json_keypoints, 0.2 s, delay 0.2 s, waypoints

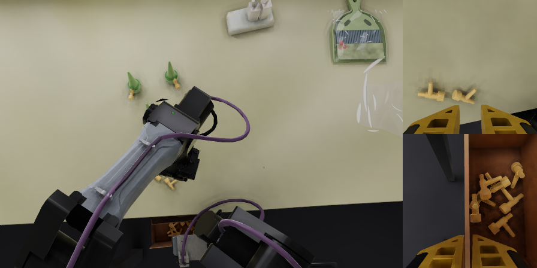R 86 -20 -86, 3 51 -86, 99 7 8, 3. L 242 26 48, -19 1 -98, -28 -96 5, 14. Camera 150 -10 882, 20 -3 -98, -2 -100 2
{"right": {"points": [81.5, -80.3, 17.9, 74.3, -20.4, -86.4, 96.9, -18.8, -84.6]}, "left": {"points": [264.9, 25.3, 166.0, 237.6, 10.0, 48.9, 246.9, 42.3, 47.4]}}

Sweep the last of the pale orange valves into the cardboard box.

{"right": {"points": [84.2, -62.6, 16.7, 82.7, -1.5, -87.1, 104.4, -1.0, -84.8]}, "left": {"points": [285.8, 24.6, 126.4, 265.0, 9.6, 7.9, 270.3, 43.4, 7.7]}}
